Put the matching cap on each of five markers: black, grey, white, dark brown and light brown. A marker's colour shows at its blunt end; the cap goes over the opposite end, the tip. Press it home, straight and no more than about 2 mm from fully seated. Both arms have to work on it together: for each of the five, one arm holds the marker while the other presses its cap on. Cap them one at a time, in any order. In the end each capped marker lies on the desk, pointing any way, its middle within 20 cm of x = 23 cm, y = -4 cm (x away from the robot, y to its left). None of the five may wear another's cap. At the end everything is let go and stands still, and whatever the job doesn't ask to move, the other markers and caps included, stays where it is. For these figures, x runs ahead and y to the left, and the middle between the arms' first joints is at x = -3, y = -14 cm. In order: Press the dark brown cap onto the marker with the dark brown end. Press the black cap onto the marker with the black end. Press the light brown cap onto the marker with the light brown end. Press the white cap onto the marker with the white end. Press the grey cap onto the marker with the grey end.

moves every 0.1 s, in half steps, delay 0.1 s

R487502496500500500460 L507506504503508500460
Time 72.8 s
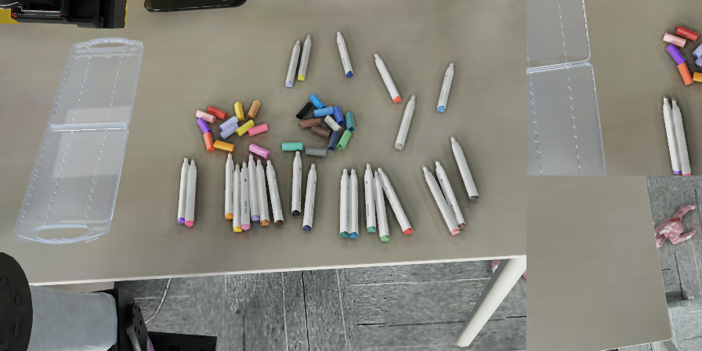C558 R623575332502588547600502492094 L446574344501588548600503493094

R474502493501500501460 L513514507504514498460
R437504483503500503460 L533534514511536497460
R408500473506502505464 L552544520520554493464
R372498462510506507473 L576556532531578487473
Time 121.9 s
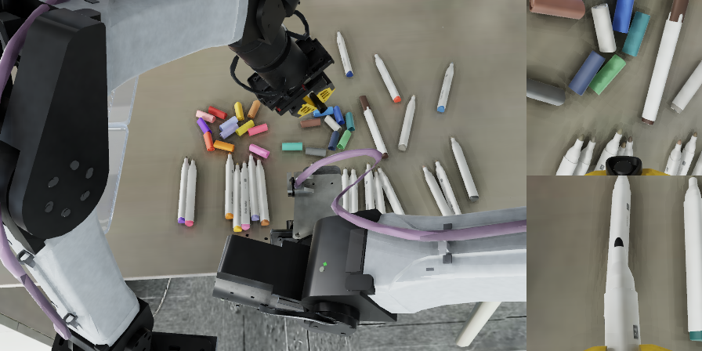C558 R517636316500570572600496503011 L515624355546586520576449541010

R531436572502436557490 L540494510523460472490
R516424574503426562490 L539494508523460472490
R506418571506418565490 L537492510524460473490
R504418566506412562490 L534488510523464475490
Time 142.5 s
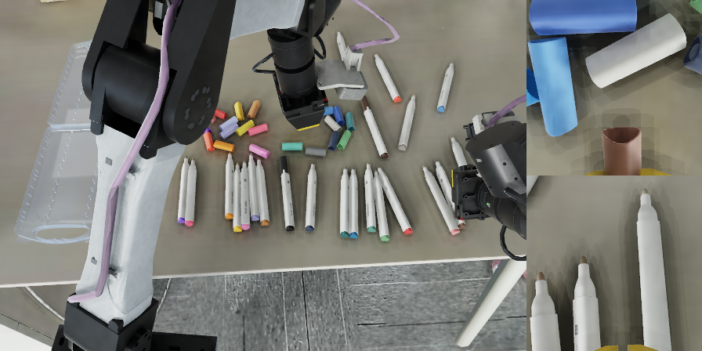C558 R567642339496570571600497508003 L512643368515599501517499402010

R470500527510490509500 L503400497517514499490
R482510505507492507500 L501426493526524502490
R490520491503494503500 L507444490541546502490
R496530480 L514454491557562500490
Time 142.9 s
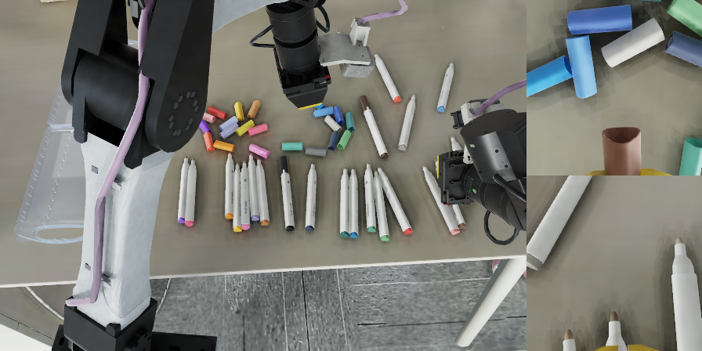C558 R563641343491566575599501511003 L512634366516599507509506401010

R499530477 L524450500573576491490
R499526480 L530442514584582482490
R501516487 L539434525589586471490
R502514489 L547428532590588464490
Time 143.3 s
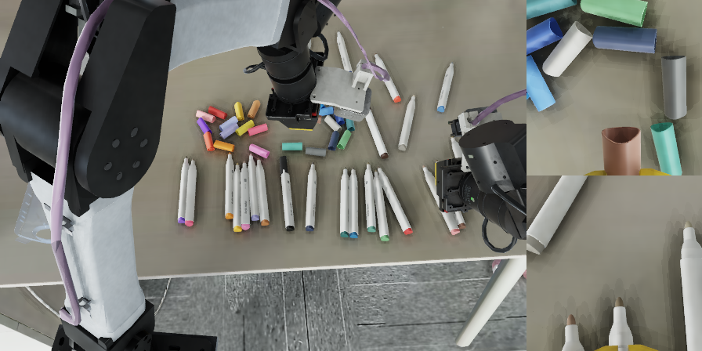C558 R563643341490566575599501512003 L511634359525594524472531409010

R504514487 L554426533582580458490
R504516487 L552426532572574457490
R505516486 L544428535558554464490
R502514489 L538430529547540470490
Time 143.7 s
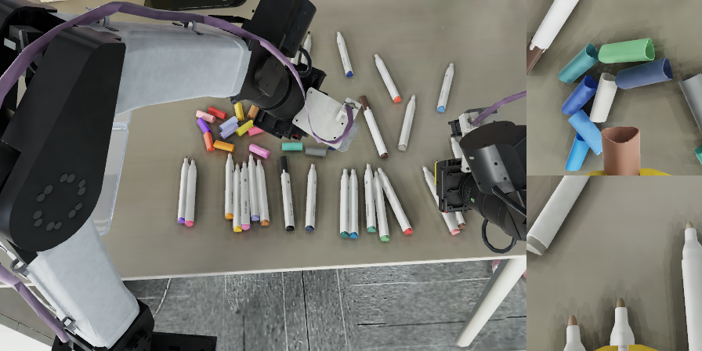C558 R563645340490566574599500513003 L516632359552578534451560437010

R501508493 L534436525534526477490
L525442520526516483490
L516448521519508488490
L511454518515504489490
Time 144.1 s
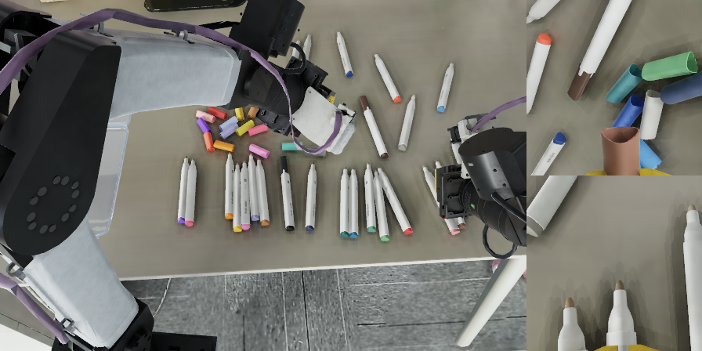C558 R563645340490566574599500513003 L518629359558573535449567446010

L509456517512502490490
L508458515511502491490
L506462514510500493490
L506472511508500494490
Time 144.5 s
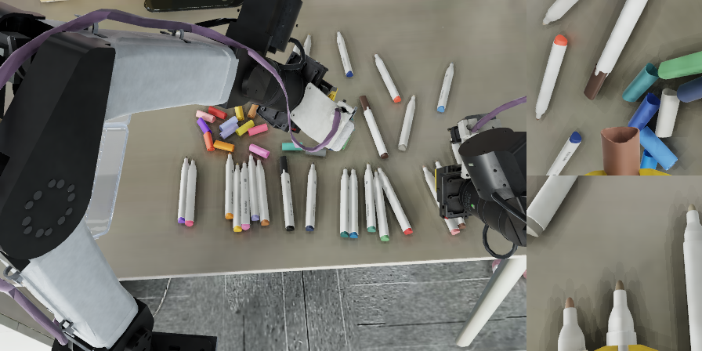C558 R563645340490566574599500513003 L519626360561570537450570449010

L506480511506500497490
L505488510
L502494507
hold
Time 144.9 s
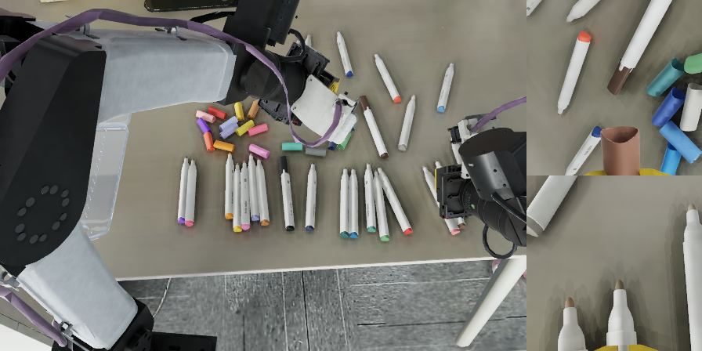C558 R563645340490566574599500513003 L520623362562568539451572451010

L499506499
L499506499
L500506497
L499506499
L499506499
L499506499
L499504499
L499504499
L499506499
R501508501 L499504499
R501516501 L499504499
R501520501 L499504499
R500518503 L499504499
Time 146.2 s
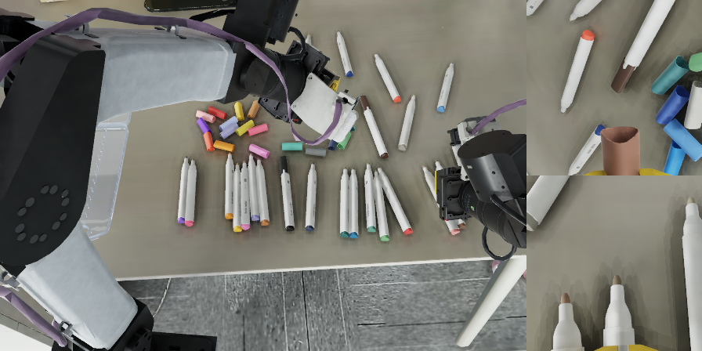C558 R563647340490566575599500512003 L519623362562569539451572450010

R500516500
R503514497
R505512488
R508510486494498497500
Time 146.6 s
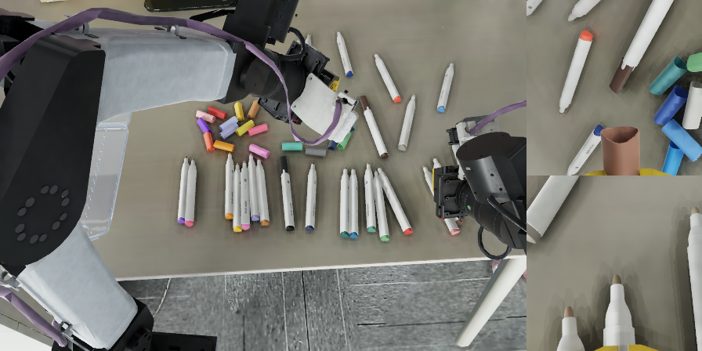C558 R563647341490564576599501512003 L519623362562569539451572450010

R512510473494498497500
R517512461494498497500
R520512448494498497500
R522512441491498498500
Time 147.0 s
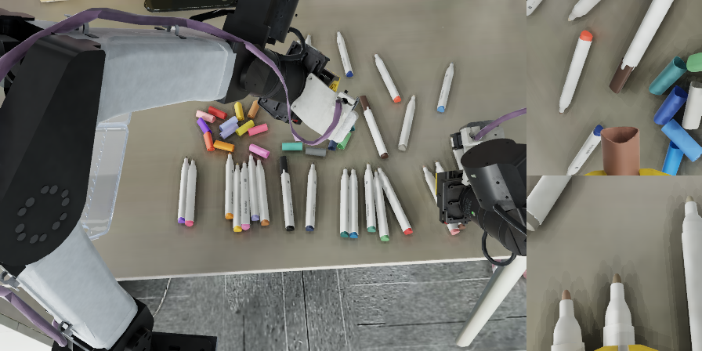C558 R564647337489563577599502513003 L519624362562569539451572450010

R520512437491500498500
R518512436491500498500
R520514437493502496500
R523514437493502496500
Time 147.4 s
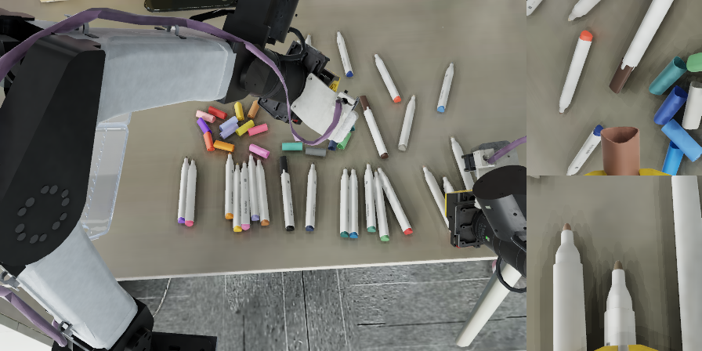C558 R565647327488564576599503514003 L519624362562569539451572450010

R523514437493502496500
R526514437491504495500
R524514441493504493500
R525514447493504493500
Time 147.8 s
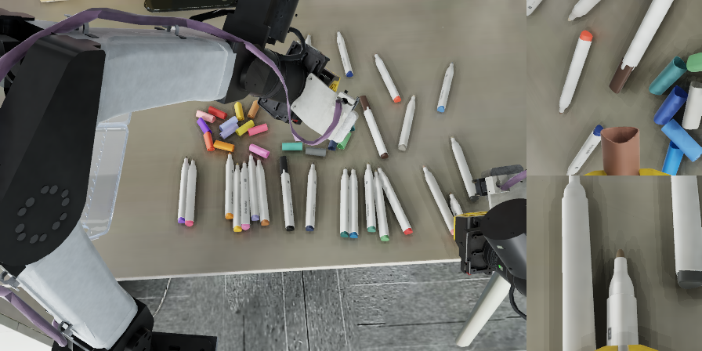C558 R566647319487564576599503515003 L519624362562569539451572450010

R525512458493506493500
R524512468493506493500
R522512479494504495500
R521512486495504493500
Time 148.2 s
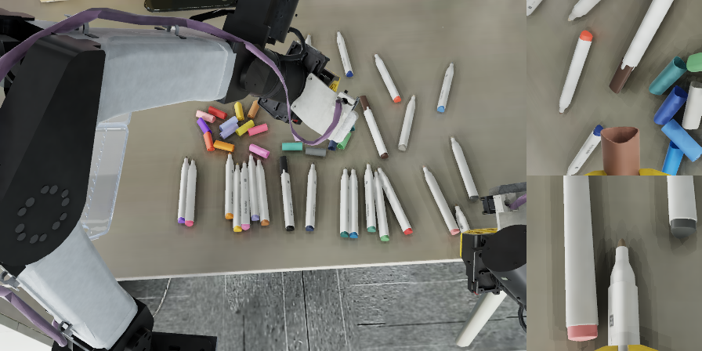C558 R567647315487565575599503514003 L519624362562569539451572450010

R518504492495502493500
R514494497495502493500
R503496497495500493528
R489496500495500493528
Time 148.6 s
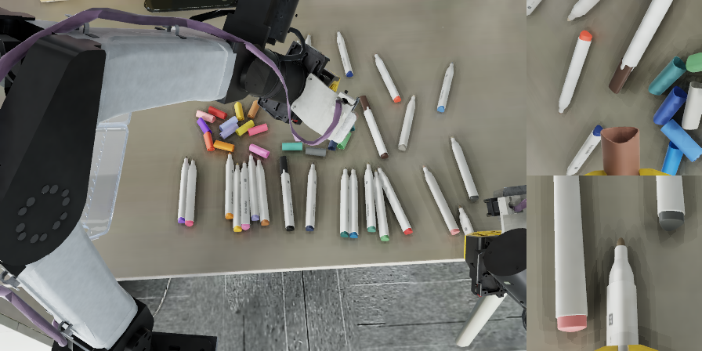C558 R569647314489566575599502513014 L519624362562569538451572450010

R483502504497500497516
R485510505
R493512505
R495510506
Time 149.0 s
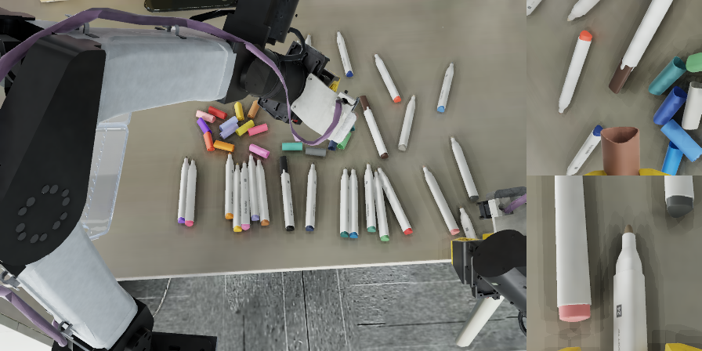C558 R567649314491568573599499513030 L519624362562569538451572450010

R495502506
R497500503
hold
hold
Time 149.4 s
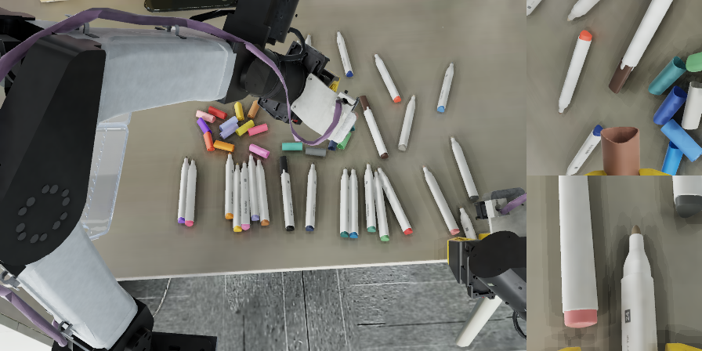C558 R567650314490567574599500513030 L519624362562569539451572450010

hold
R504500501500502500469
R509500502500500500469
R510502501500500500487 L501502499
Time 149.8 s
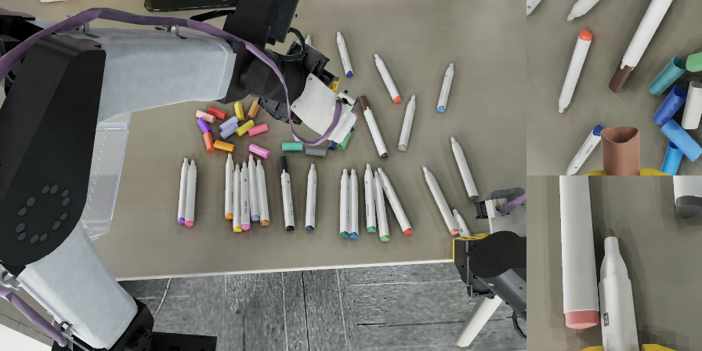C558 R567650314490566574599501513011 L519624362561569539451572450010

R510500501500500500489
R507486498499500499489
R507474495497500497489 L504502496
R507442493 L505504494
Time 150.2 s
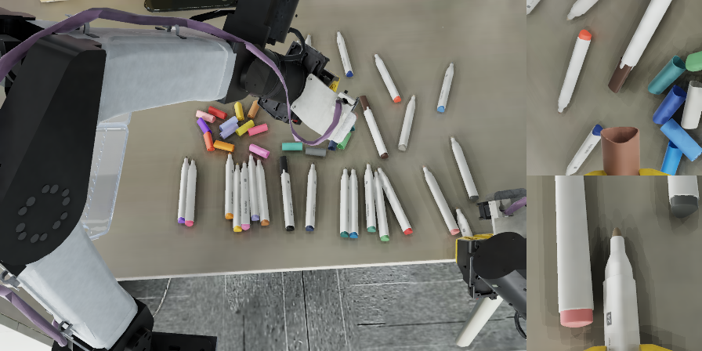C558 R568648314490566574599501513011 L519624362561569539451571450010

R502418491 L508504491
R502408491 L509504490
R508416486495500493490 L512502490
R511446491494494492490 L516500488
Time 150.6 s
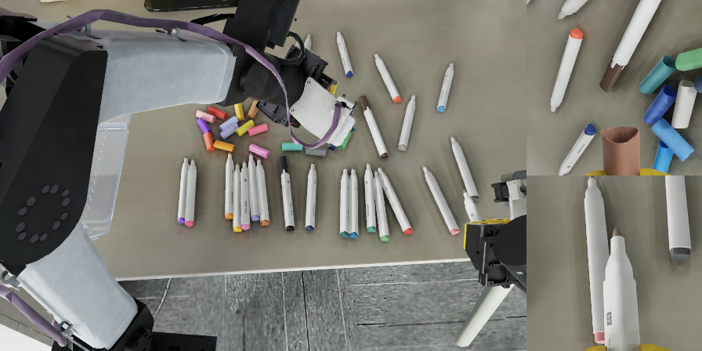C558 R565634314486564575599506513011 L519626361560570538451571449010

R504466501494490495490 L518498489
R484480523493476505490 L517496491
R458482543493462513490 L517496491
R426476560494444527490 L516496488
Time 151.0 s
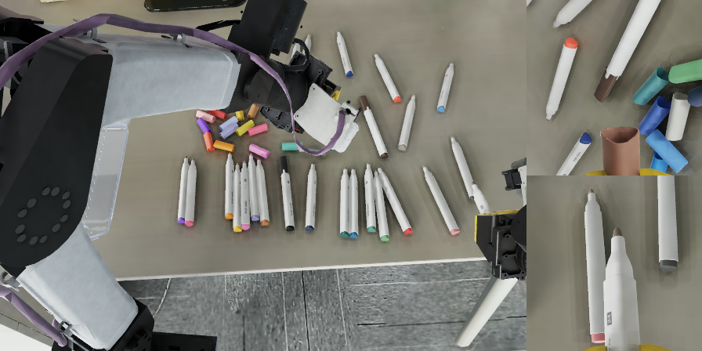C558 R567632316484567572598506516011 L520627359560570538450570449010

R401470567494430536490 L516496488
R384464570492420541490 L516494488
R370450574495416547490 L518492489
R371442566498418547490 L521490486503498494490
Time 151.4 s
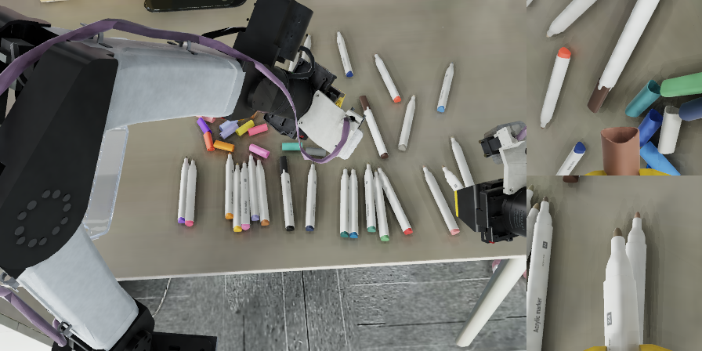C558 R557634330456571555589525539011 L522628357560571538450570449010

R384444556496422545490 L525488485503498494490
R407448537499434537490 L525486485503498494490
R426454524500444530490 L523482486504498496490
R449460505504460522490 L518480492505498494490
